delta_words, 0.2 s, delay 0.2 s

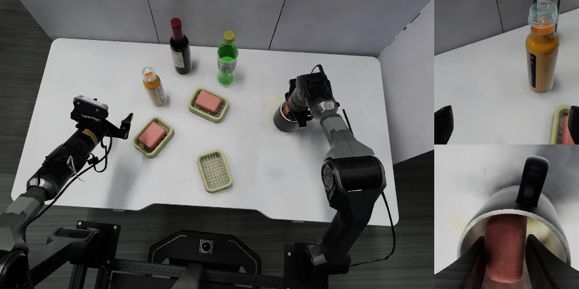R 250 840 378, 6 99 16, 15 15 -98, 32. L -280 746 330, 19 57 80, 93 17 -33, 98. Camera 921, 1 95 30, 100 -1 0

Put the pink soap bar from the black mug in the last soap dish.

R left 2 up 20 near 5 tipaway 1 close 16 L open 1
